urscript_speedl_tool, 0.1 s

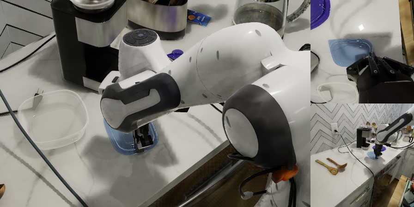R -38 1035 831, -1 100 0, 34 0 -94, 9. Camera 1053, 0 73 68, 100 0 0

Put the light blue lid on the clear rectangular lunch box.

speedl(in_tool([0.015, -0.005, -0.105, 0.02, -0.01, 0.09]), a=5)
rq_move(254)
